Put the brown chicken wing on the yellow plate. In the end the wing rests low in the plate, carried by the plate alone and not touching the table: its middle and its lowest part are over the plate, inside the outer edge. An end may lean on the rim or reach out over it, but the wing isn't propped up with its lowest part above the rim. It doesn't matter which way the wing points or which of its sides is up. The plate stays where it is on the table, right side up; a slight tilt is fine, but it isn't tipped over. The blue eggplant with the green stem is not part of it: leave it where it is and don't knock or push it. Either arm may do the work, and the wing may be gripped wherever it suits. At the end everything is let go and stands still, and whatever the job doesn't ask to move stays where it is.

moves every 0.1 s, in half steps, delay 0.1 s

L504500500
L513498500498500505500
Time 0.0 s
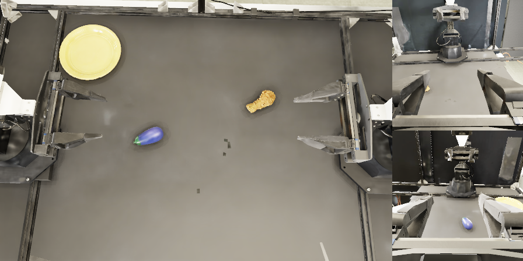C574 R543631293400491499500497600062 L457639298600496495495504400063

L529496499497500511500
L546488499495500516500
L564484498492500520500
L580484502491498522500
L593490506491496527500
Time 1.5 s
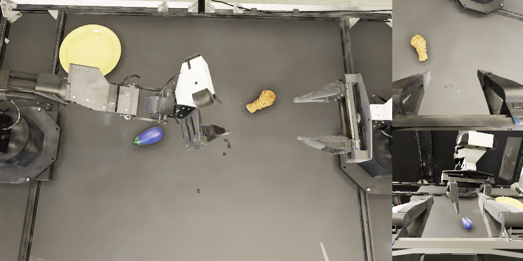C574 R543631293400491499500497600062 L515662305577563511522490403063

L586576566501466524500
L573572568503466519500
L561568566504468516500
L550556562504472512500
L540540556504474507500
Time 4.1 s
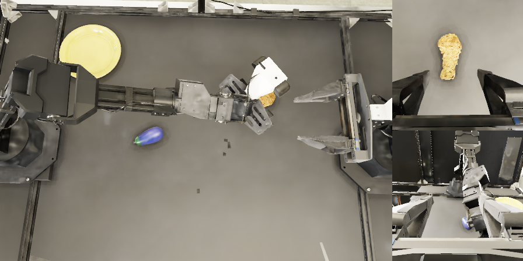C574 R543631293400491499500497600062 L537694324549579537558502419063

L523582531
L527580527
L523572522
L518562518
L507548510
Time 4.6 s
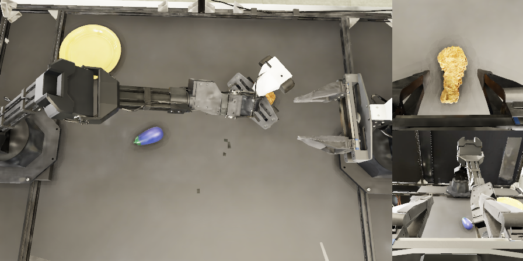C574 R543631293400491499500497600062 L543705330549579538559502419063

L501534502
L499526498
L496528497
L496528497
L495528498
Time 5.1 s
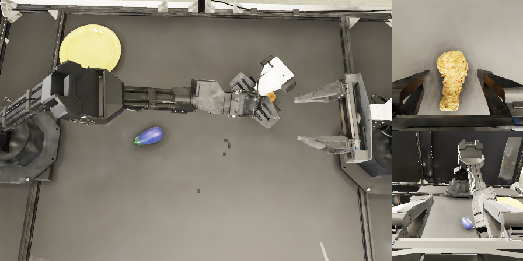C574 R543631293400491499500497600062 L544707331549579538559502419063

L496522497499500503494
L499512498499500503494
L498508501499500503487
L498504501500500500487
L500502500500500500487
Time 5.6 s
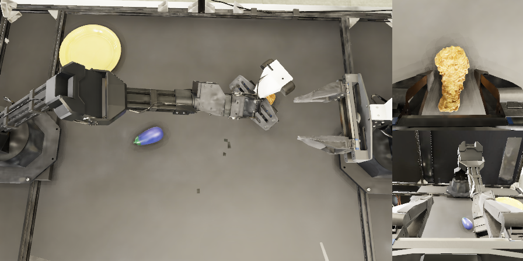C574 R543631293400491499500497600062 L544710331548580537558503419052

L498500501500500500487
L496502502500498500487
L498502501500498500487
L498502501500500500487
L497502499501500502494
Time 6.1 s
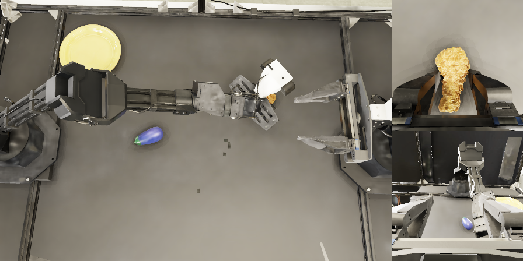C574 R543631293400491499500497600062 L544710331548579537558503419037

L497502499501500502494
L494478501500498500494
L489454501500496500504
L455418514500480500500
L427384524498464496500
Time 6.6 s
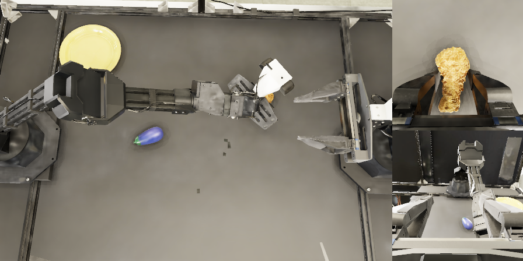C574 R543631293400491499500497600062 L541709332545580539561504421037

L400388533500452496500
L384410542503448496500
L376440543504446500500
L374454544503446501500
L373466545503446501500
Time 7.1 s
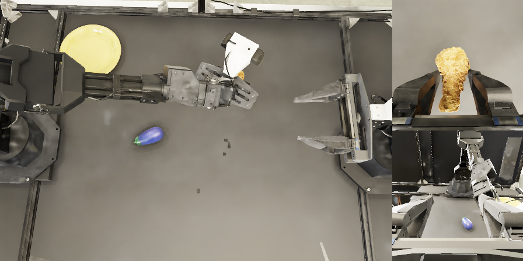C574 R543631293400491499500497600062 L519692338529580552586502449037

L371472546503446501500
L371482546503444501500
L372486543503444501500
L370492544503444501500
L369496543501444502500
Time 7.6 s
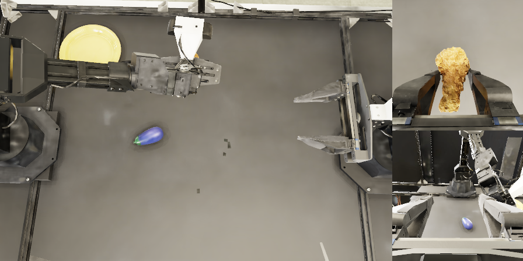C574 R543631293400491499500497600062 L492688346505580560600501490037

L369502543502444504500
L369504543500444504500
L367512539500444504500
L366514537499444503500
L368520536499444503500
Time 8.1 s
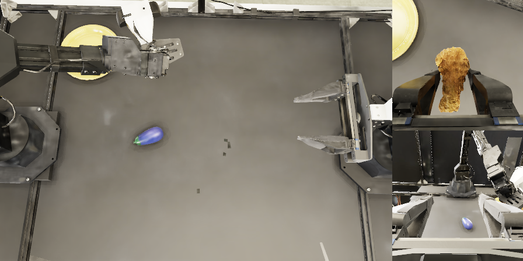C574 R543631293400491499500497600062 L466689355479580557594501533037

L368526536499444503500
L368532536499442503500
L367538535497442504500
L367550535497442504500
L368562532497444504500
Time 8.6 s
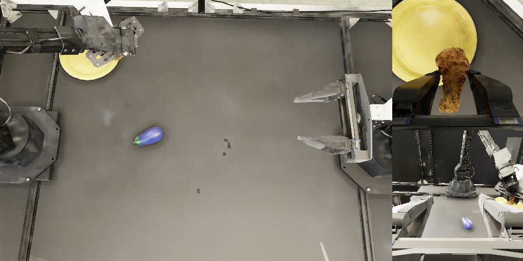C574 R543631293400491499500497600062 L439695365458580543571500570037

L391570524496454506500
L415574514496466506500
L448562504496480506500
L466550499496490506500
L480532497496496506500
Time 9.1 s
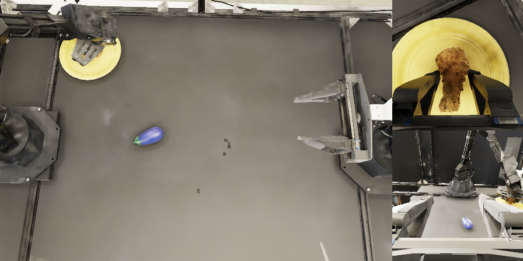C574 R543631293400491499500497600062 L422706371448581529548499588037

L486520494496498505500
L487514493496500505500
L487512493496500506500
L489510492496498506500
L489510492496498506500
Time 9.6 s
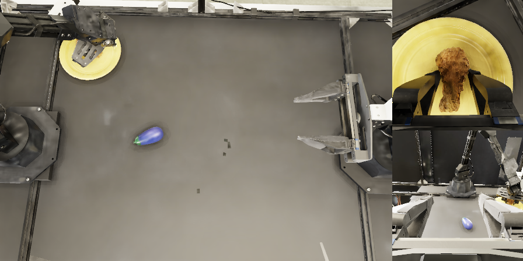C574 R543631293400491499500497600062 L421709371448581529548500588037

L492508493
L493506495
L496504497
hold
hold
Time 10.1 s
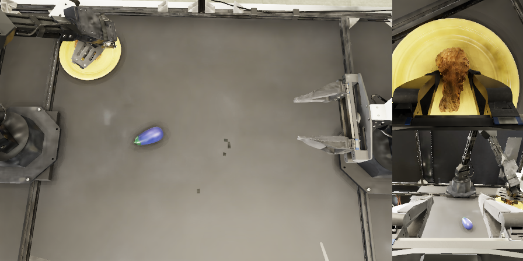C574 R543631293400491499500497600062 L420710370446580527547502588037

hold
L499506498498500501527
L500508500500500500527
L500506500500500500519
L501502502
L508484498
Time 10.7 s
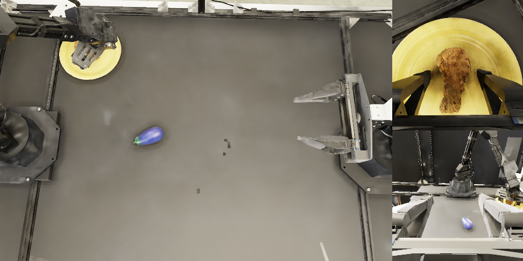C574 R543631293400491499500497600062 L420710370445579527547502588062

L511468495
L523438493
L534412492
L542404494504504494500
L540410495504504494500
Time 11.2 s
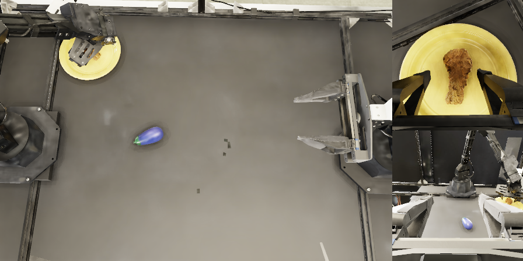C574 R543631293400491499500497600062 L421702368444579525545504589062

L532432497504504495500
L527450500503504496500
L521470502503504496500
L518480504503504496500
L516484505504504494500
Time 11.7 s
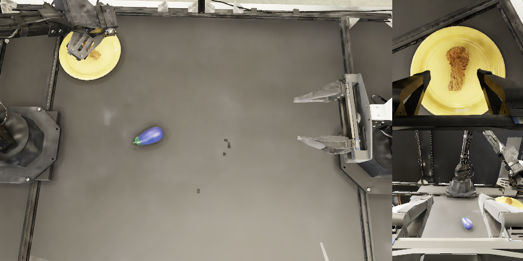C574 R543631293400491499500497600062 L424692367443579525545504589062

L516484505504504494500
L518486504504504494500
L515486503503504496500
L513490504
L508492503
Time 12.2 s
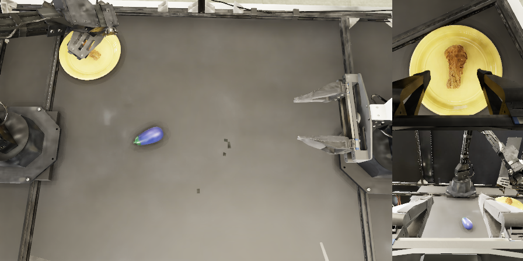C574 R543631293400491499500497600062 L425691367445579526546503589062

L504496500
hold
hold
hold
hold
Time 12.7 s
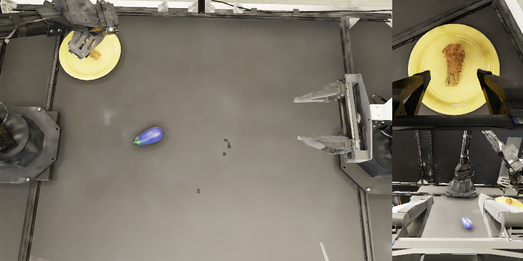C574 R543631293400491499500497600062 L426690367446580527546502589062

hold
hold
hold
hold
hold
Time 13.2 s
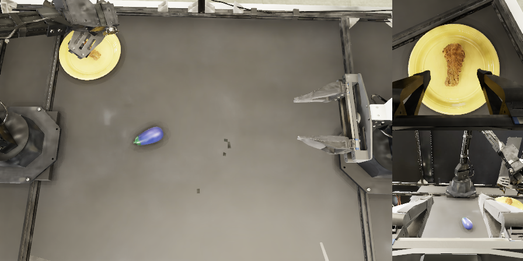C574 R543631293400491499500497600062 L426690367446580526546502589062

hold
hold
hold
hold
hold
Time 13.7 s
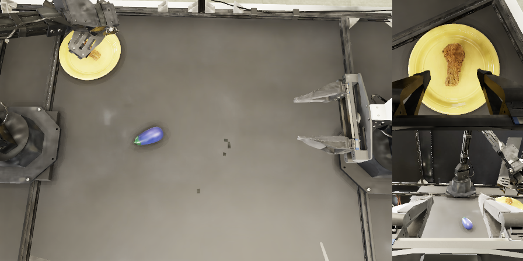C574 R543631293400491499500497600062 L426690367446580527546502589062

done
